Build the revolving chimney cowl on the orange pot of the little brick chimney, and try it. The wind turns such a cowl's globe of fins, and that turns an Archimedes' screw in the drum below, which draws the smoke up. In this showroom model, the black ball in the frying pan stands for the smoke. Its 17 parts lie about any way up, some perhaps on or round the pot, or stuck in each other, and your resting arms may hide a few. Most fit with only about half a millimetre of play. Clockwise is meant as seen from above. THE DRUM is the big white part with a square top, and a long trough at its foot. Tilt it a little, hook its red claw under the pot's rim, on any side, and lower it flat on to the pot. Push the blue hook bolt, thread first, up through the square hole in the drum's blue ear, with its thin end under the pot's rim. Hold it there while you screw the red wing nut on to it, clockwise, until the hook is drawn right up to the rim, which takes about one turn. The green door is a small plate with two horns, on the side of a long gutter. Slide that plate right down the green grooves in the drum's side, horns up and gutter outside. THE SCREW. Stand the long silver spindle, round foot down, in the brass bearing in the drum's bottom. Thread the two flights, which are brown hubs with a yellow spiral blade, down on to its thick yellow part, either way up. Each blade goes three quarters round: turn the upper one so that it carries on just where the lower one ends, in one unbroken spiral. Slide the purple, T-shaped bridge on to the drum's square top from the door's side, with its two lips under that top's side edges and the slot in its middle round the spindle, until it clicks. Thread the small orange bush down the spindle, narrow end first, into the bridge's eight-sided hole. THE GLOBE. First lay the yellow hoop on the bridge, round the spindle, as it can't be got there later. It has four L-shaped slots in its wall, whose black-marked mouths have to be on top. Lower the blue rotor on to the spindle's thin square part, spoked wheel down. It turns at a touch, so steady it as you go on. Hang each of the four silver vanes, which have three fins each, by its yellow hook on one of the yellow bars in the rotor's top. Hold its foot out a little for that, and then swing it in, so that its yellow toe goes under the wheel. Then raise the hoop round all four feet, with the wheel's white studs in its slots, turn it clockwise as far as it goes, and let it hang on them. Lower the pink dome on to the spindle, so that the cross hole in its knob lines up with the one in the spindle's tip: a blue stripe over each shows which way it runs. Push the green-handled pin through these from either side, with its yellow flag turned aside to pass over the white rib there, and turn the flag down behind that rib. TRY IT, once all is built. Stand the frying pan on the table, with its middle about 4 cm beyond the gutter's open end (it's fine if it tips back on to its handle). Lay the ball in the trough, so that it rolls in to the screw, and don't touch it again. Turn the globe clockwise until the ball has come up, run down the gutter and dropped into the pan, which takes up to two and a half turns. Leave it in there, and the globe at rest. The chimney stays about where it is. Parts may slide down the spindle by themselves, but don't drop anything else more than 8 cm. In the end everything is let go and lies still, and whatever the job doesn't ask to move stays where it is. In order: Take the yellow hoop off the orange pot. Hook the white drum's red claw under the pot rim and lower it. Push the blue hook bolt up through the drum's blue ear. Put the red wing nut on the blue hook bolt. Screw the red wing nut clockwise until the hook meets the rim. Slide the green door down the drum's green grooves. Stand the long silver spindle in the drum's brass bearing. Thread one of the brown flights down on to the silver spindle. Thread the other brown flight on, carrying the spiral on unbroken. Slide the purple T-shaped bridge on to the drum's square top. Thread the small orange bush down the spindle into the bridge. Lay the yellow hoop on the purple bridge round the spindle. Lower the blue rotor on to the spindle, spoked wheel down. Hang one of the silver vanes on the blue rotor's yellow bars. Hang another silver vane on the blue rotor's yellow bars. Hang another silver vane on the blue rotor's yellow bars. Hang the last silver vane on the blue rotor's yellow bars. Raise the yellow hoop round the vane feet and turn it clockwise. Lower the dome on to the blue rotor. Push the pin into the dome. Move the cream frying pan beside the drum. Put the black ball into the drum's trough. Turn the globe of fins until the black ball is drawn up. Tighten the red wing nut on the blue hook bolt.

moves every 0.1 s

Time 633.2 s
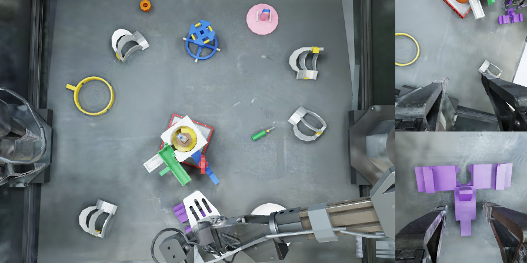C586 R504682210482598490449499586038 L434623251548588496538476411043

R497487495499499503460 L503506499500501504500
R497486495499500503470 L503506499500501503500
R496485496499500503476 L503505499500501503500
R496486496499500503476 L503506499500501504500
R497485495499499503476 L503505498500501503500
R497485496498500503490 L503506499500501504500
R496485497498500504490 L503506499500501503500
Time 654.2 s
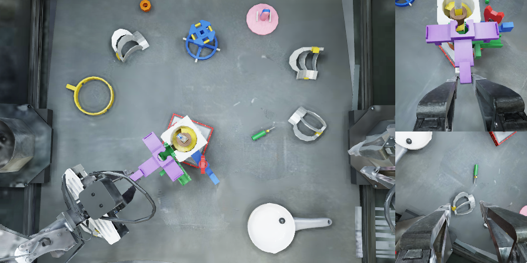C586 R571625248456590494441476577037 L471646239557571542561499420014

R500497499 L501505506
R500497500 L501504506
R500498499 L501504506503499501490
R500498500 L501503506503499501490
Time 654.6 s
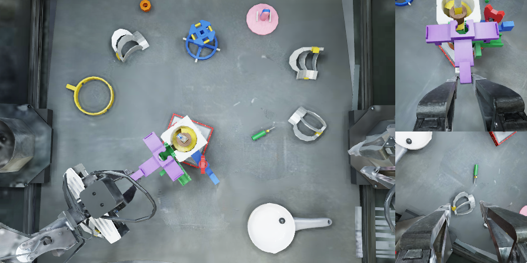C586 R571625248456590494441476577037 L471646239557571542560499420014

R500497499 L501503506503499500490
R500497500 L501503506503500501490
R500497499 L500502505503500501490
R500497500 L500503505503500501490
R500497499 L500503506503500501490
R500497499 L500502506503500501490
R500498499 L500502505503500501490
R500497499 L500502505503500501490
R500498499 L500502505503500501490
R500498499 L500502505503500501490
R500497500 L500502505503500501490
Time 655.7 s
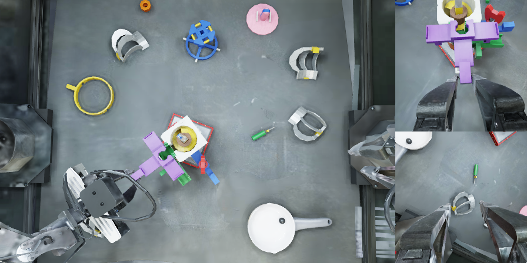C586 R571625248456590494441476577037 L471647239557571542561498421014

R500497499 L500502505503500501490
R500498499 L500502505
R500498499 L500502505
R500497499 L501501504
R500497500 L501501503
R500497499 L501501504
R500497499 L501501504
R500497500 L501500503
R500497499 L501500504
R500498499 L501500504
R500497499 L498500502
R500497500 L495500500501500499490
R500497500 L494500499
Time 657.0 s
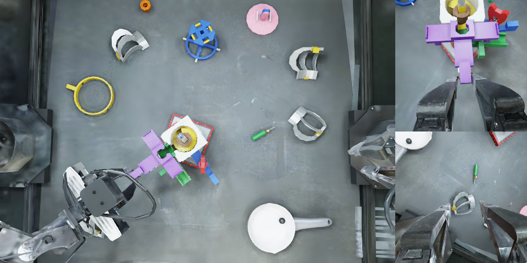C586 R571625248456590494441476577037 L470647240556571543561500421014

L497495497
R500497500 L499490496
R500497499 L500490496
R500497499 L501491497
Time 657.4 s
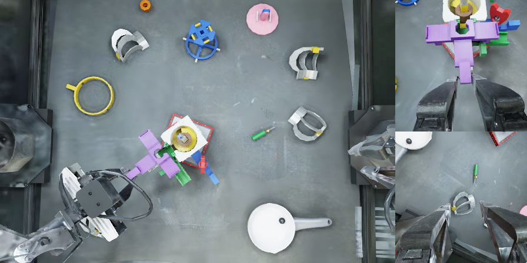C586 R571625248456590494441476577037 L469647240555570544562501421014

R500497499 L503493496
R500497499 L502494496
R500498499 L502495496
L503495496
L502494496
L503494496
R500498500 L502495496
R500498499 L503494496
L502495496
L502495496
L502495496
L502495496
L502495496
L502495496
L502495496
L502495497
L502495496
L502495496
L502495496
L502495496
L502495497
L502495497
L502495496
L505494497498502499490
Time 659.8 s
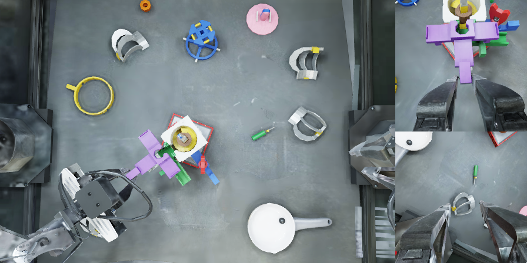C586 R571624248455589494442476578037 L469646240555570544562501421014

L508492498498503498490
L509492498497502497490
L507495501
L506497502500500499490
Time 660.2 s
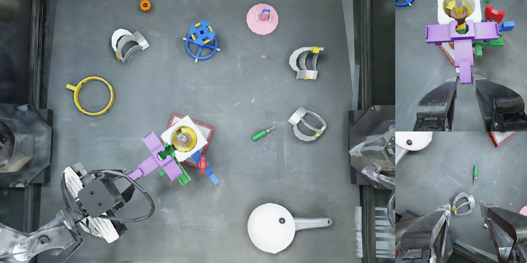C586 R571624248455589494442476578037 L470646240557571541560499420014

L504499502
L503502501
L503501501
L502501501
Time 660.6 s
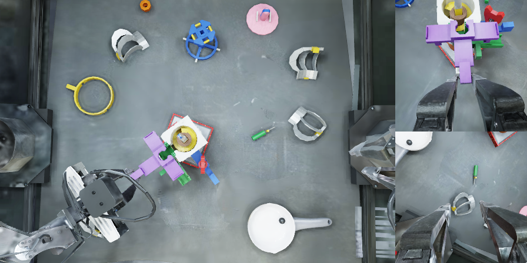C586 R571624248455589494442476578037 L471646240557571541559499420014

L502501501
hold
L501501502
hold
L501500502
L501500502
L501500502
L501500502
hold
L501500502
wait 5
L500500500
L499500499
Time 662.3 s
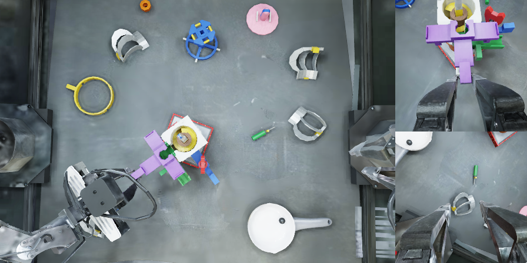C586 R571624248455589494442476578037 L471646240557570542560499420014

hold
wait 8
L502500502500500499490
L504500503
L505500504
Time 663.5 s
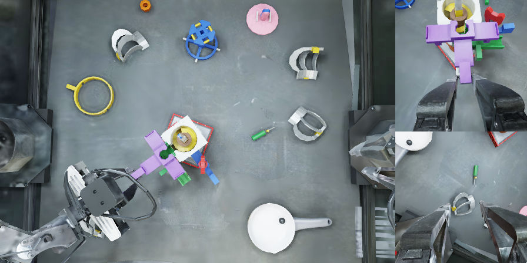C586 R571624248455589494442476578037 L471646240558570542560499420014

L506499505
L508498506
L509499506
L510498505
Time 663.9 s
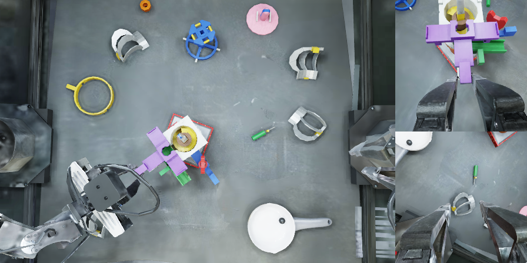C586 R571624248455589494442476578037 L473647242558570542560499420014

L509499504
L510498504
L511498505
L510497504
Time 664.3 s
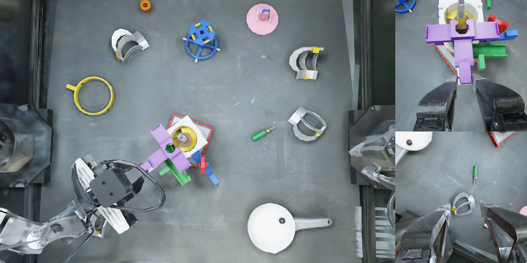C586 R571624248455589494442476578037 L475647244558570542560499420014

L510497503
L511497504
L511497505
L511497505
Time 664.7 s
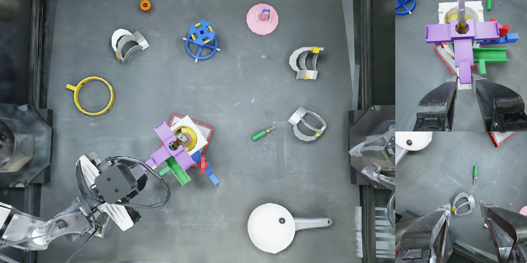C586 R571624248455589494442476578037 L476647245557570542560499420014

L512497504
L511497504
L510497505
L511497506
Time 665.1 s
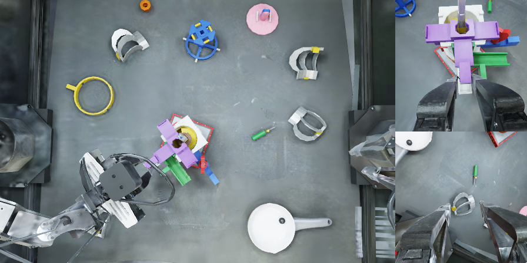C586 R571624248455589494442476578037 L478647246557570542560499420013

L511497506
L512497507
L512497508
L511497506
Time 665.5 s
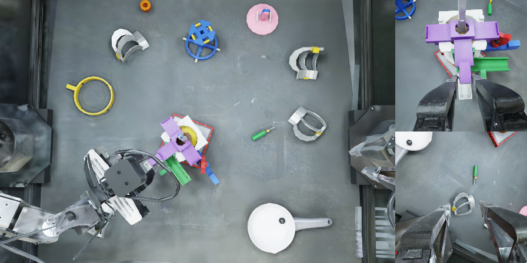C586 R571624248455589494442476578037 L480647248557570542560499420013

L509497505
L507497503
L506497503
L506498503
L506497502
L506497502
L506497502
L505498503
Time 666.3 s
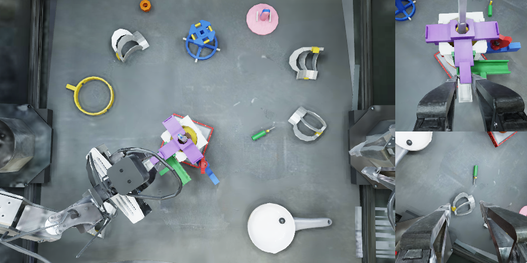C586 R571624248455589494442476578037 L481647248557570542560499420013

L505497502
L504498502
L504497500
L503497500
L503497500
L503497500
L503498500
L503497500
L503498500
L503497500
L503497500
L503497500
L503497500
L503497500
L503498500
L503498500
L503498500
L502498500500500499514
L502498500500500499513
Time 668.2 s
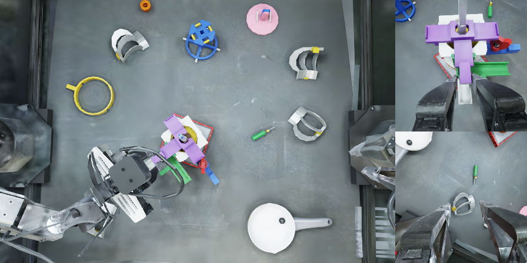C586 R571624248455589494442476578037 L482646248558570542560499420019

L502498501501500499511
hold
hold
hold
